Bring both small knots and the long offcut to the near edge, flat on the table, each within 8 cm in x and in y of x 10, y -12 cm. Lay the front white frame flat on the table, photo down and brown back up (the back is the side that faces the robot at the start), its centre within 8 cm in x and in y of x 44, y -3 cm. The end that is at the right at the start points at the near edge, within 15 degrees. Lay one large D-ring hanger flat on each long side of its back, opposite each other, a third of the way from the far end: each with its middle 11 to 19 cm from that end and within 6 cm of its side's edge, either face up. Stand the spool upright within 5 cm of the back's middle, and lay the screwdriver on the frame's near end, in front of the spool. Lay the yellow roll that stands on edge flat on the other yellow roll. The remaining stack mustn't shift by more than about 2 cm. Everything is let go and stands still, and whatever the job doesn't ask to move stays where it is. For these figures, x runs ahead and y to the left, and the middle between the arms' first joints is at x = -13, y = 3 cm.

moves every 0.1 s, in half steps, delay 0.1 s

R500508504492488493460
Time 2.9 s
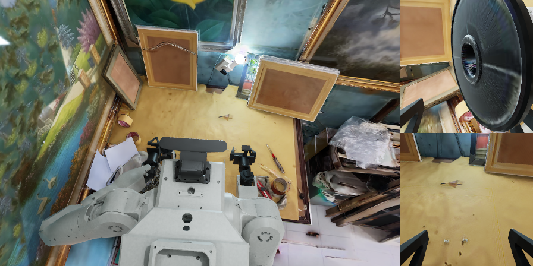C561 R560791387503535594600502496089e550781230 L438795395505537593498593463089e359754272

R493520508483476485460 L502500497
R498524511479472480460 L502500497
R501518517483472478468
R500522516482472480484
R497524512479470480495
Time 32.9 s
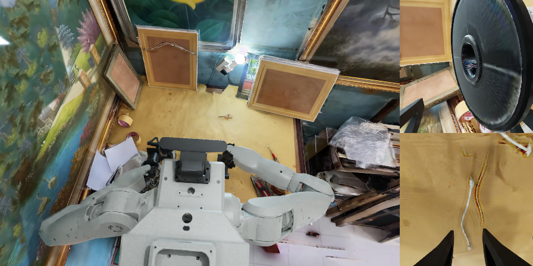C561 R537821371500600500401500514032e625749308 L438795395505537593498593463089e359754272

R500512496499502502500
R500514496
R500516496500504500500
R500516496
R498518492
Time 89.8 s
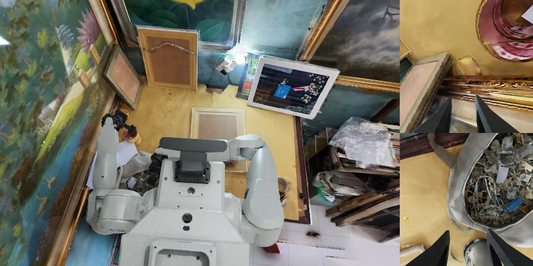C561 R445799351492600495407494536041e559745361 L386786430496581558447548430027e391779297

R451494489504484498500e442502503
R455498489503488499500
R463506492503486495500
R459508491506484494500
R466498491504488498500
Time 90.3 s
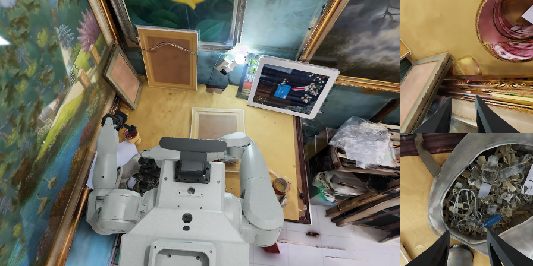C561 R434801349497600497403498523041e546745363 L386786430496581558447548430027e391779297

R477502496503492499500
R484512500504492498500
R486514503504492498500
R485510498503492499500e483514490
R483506497503494499500e484516488
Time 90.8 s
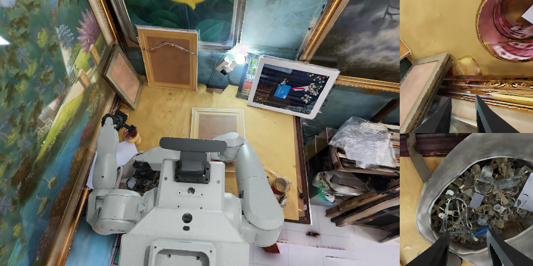C561 R431803348499600500401499515041e539745363 L386786430496581558447548430027e391779297

R484506495501494498500
R487512490499494497500
R487508495501494498500
R492504498
R494500499e497510493
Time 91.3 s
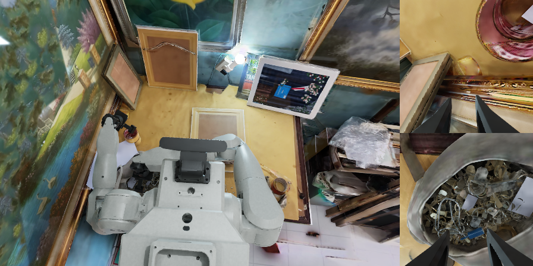C561 R428804348500600500401500512041e536746361 L386786430496581558447548430027e391779297

Re500510493
R499502495
hold
hold
hold
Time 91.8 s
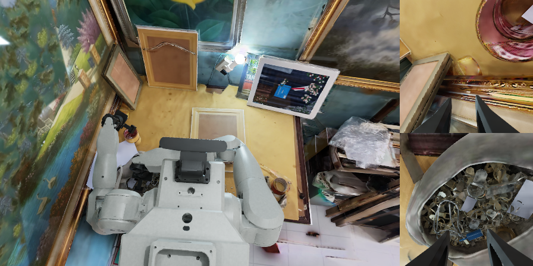C561 R428804347500600500401500511041e536748360 L386786430496581558447548430027e391779297

R496510488504510509500
R489520475507518516500
R497518475503514511500
R500522472500510507500e516544465
R495516481503514511500e516548461
R495518474502516513500
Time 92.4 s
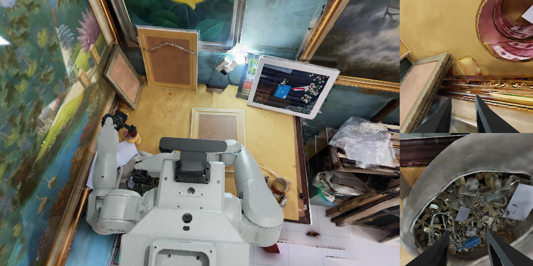C561 R425807345489599507403488522041e539754356 L386786430496581558447548430027e391779297

R504518474499508506500
R501512487500506504500
R497508493503508507500e509530470
R496508491503510507500e510538464
R498514480500510507500
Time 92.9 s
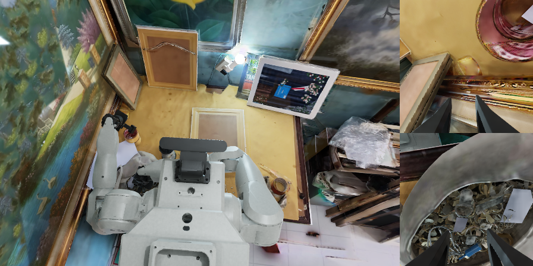C561 R424809343483598511406480529041e541760350 L386786430496581558447548430027e391779297

R501520471497508505500
R500510484500508504500
R500504496501506503500e506520478
Re503516483
R500504496
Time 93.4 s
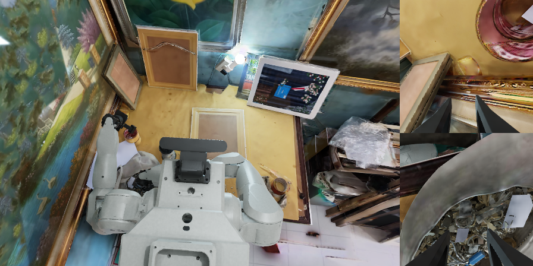C561 R424811339480597511409478534041e542765345 L386786430496581558447548430027e391779297

R503504495
hold
hold
R503508499495500497500
R501514498490502494500
R500512496490502494500
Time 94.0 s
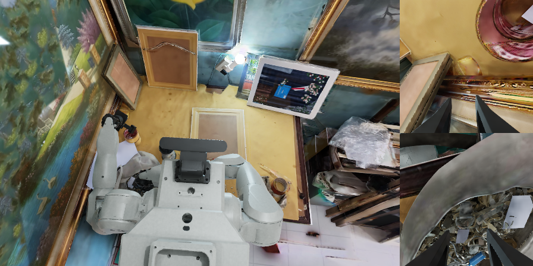C561 R425812338482598509408480534041e542766344 L386786430496581558447548430027e391779297

R496512500490502494500
R493510496488502493500e481512484
R491508495489502496500e484512484
R493506491494500499500
R496502495
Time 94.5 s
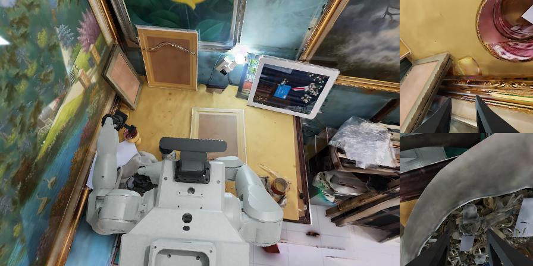C561 R425816339488599500408489538041e540768342 L386786430496581558447548430027e391779297

R497498498
R497498498
R497498498
R497498498
R496498500
R497498498
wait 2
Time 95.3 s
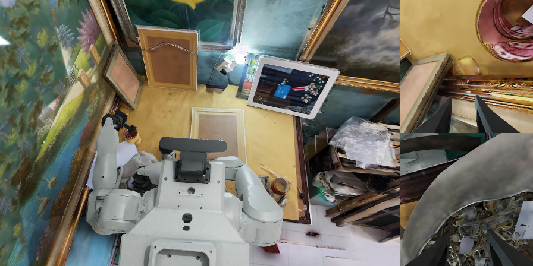C561 R425816338488599500408489537041e540768341 L386786430496581558447548430027e391779297

hold
R499506502
R499512502
R500514500
R499514497
R499514497
R500514500
R500512500
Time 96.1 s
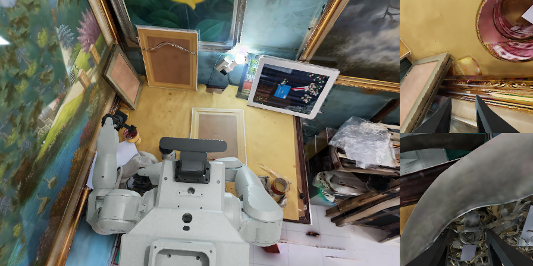C561 R425818338488599500408489537041e540768341 L386786430496581558447548430027e391779297

R500500500
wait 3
R499502502500500500495
R500502500500500500495
R500502500500500500492
R502502501500500500492
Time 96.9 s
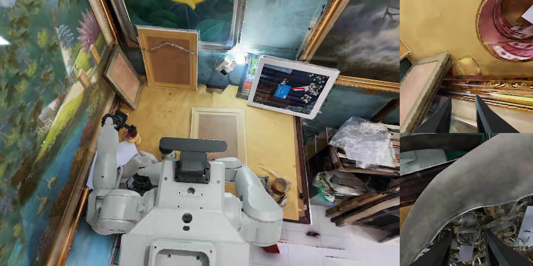C561 R424818338487599500408488537034e540769340 L386786430496581558447548430027e391779297

R503502499500500500492
R503502499500500500492
R501500498500500500492
R501502498500500500492
R500502500500500500492
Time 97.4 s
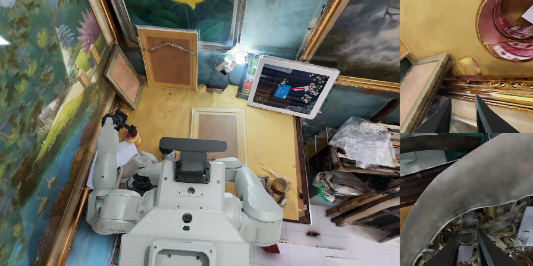C561 R424818338487599500408488537018e539769340 L386786430496581558447548430027e391779297

R500500500500500500492
R499500502500500500494
R499500502500500500495
R499500502500500500495
hold
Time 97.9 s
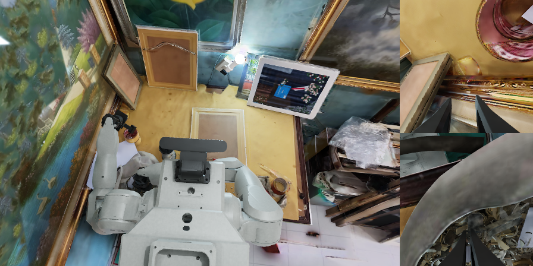C561 R424818338488599500408489537000e539769340 L386786430496581558447548430027e391779297

hold
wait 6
R500488500
R500476500
R496478502500500496540
R490482501499500490540
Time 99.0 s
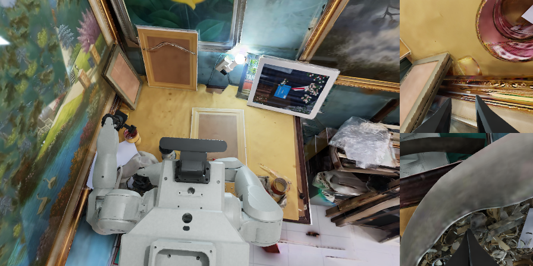C561 R425817337489599499407491536011e538768341 L386786430496581558447548430027e391779297

R486486503500500493530
R485486502501500491510
R489488503500500488500
R490490505501500491500
R490490501
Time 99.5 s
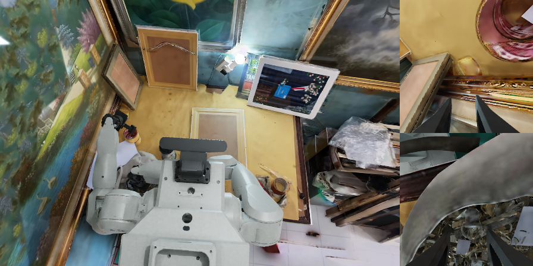C561 R422815339498600499407498536040e533766343 L386786430496581558447548430027e391779297

R498496496e496490511
R500498496e499492509
R502496501
R499494502
hold
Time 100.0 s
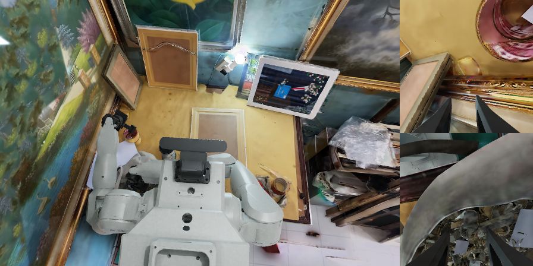C561 R422815338499600498407500536040e531764344 L386786430496581558447548430027e391779297

hold
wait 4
R500506500
R499516502
R500518500
R502524501
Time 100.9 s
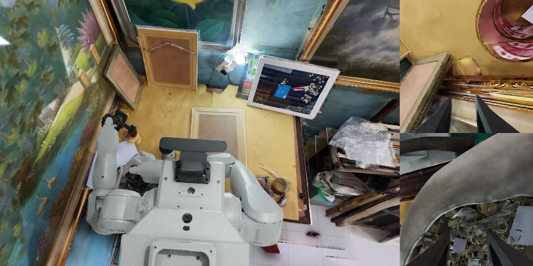C561 R422816339499600499407499537040e531764344 L386786430496581558447548430027e391779297

R503524499
R503524499
R503520495
R503516495
R502516497498500499495
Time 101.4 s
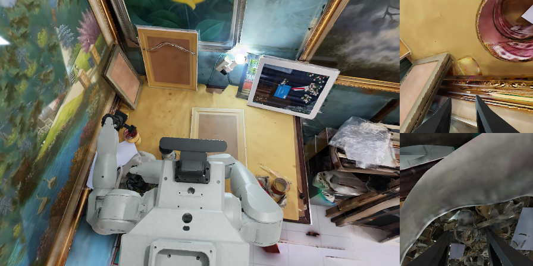C561 R422818340498600499407499537040e531765344 L386786430496581558447548430027e391779297

R503516495498500499495
R503514495
R504514493
R506514494
R506514494
R506514494498498499495
R506514494498498499495
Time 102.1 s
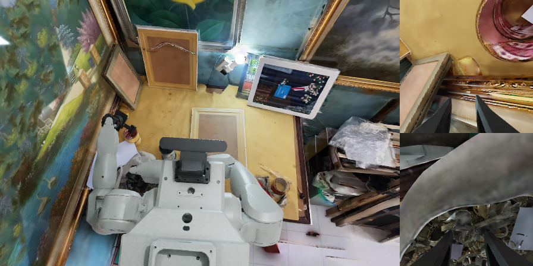C561 R421818340498600500407498537034e531765344 L386786430496581558447548430027e391779297

R506514494498500499492
R507514492498500499492
R507514492498500499492
R508516495498500499492
R508516495498500499492
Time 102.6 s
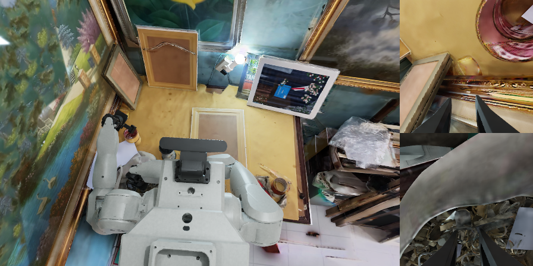C561 R421818340497600500407498537020e531765343 L386786430496581558447548430027e391779297

R509516493499500497492
R509516493499500497493
R509516493498500496494
R509514493497500498495
R505514496498500499495
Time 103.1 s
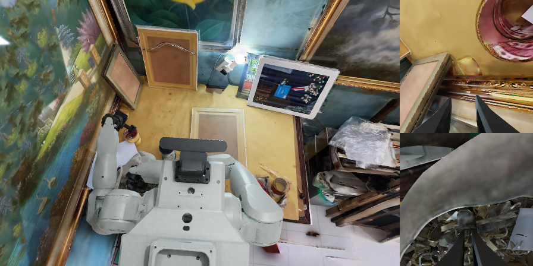C561 R421818340498600499407498537006e531765343 L386786430496581558447548430027e391779297

R505514496
R507514497
R505514496
R505514496
R505514496
R507514497
R507516497
R505516496
R500500500
hold
hold
R502504501
R502504501
R502504501
R503504499
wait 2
R503492499
R504484498
R504484498502498501539
R502490497502498501539
R501496498500500500528
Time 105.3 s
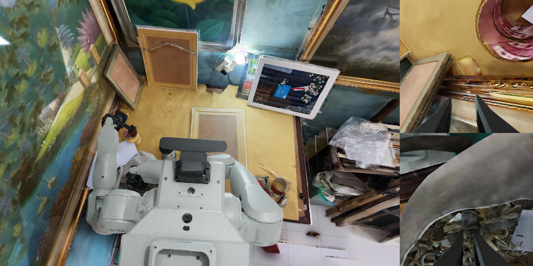C561 R421817339498600498407499536031e531765343 L386786430496581558447548430027e391779297

R502498501500500500508
R500496500
R500494500
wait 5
R501498503500516500500
R500496504500534500500
R500496504499540502500
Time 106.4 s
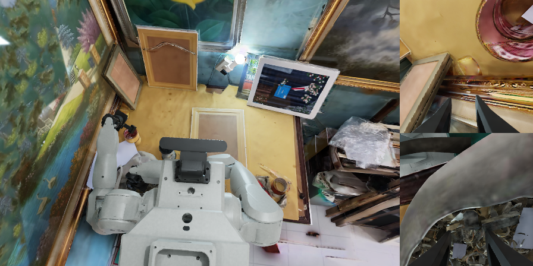C561 R422817340498600499410499543038e531765343 L386786430496581558447548430027e391779297

R500498500497540501500
R503500495497538501500
R500500496497538501500
R500500496497522501500
R498502499499506502500
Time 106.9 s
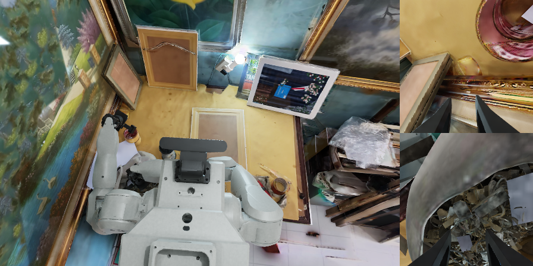C561 R422815341497600499431499572038e532767341 L386786430496581558447548430027e391779297

hold
R500502496
R500502496
R498500496
hold
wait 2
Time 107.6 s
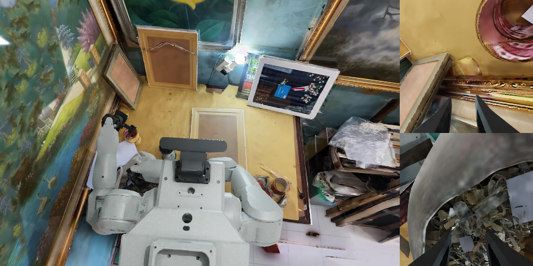C561 R422816341497600498431499572038e532768340 L386786430496581558447548430027e391779297

R497506498
R496510495
R495510492
R497510498
R496512500
R497514498e495514481
R498512496e496516479
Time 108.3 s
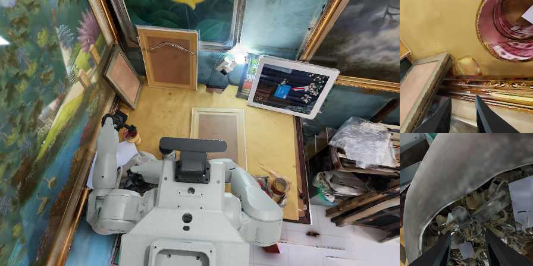C561 R422818341497600499431498572038e532769338 L386786430496581558447548430027e391779297

R498514492
R499514497
R500516500
R500500500
R500500500
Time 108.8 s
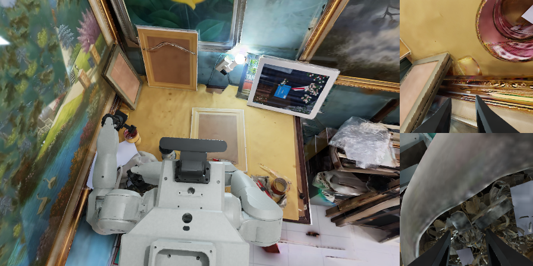C561 R421819340497600498431499572039e531771336 L386786430496581558447548430027e391779297

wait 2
R503502502
R505504503
R503506502
R502506501
R502508501
R502508504
R502510504500500500495
R501512503500500500495
R501510503500500500492
R500510504502500501492
R500510504502502501492
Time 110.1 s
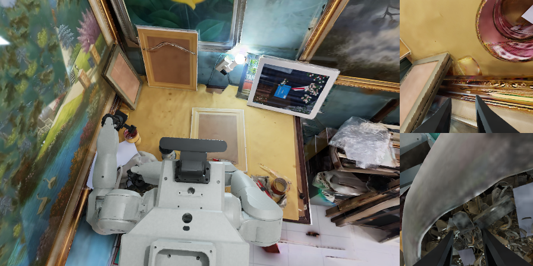C561 R422819340497600496430501572029e531771336 L386786430496581558447548430027e391779297

R499510506503502502492
R500510507503502502492
R500510507503500502495
R499510506504500500506
R499510506
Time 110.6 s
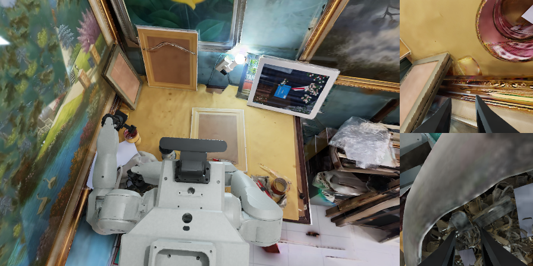C561 R422819340497600496430500572027e532771336 L386786430496581558447548430027e391779297

R499510506
R500508507
R500508507
R500500500500500500500
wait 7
R505456508504490505500
R508410514507480509500
R517388526509474512500
R519390546512474514500
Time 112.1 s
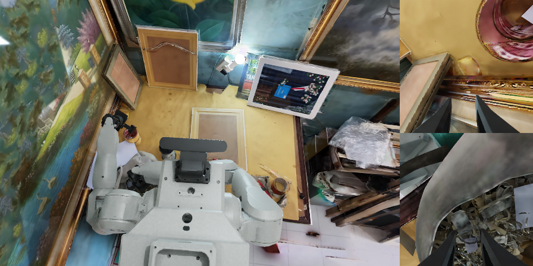C561 R423807340492600499423495563027e535768341 L386786430496581558447548430027e391779297

R531422549510476511500
R538448546508478507500e554450558
R541466553508480507500e561448558
R546468563509480508500
R547464573510482511500
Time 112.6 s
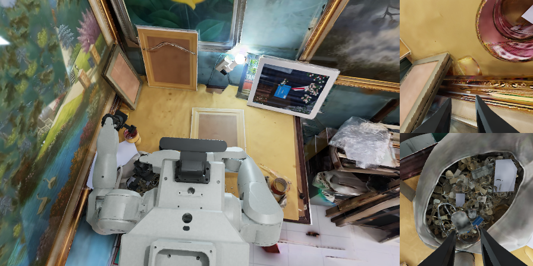C561 R430794351483598503412483545027e546758352 L386786430496581558447548430027e391779297

R546472563507482509500e568458534
R547478554506480506500e565454535
R547472561509480505500
R543468568509486508500
R547478561508488507500
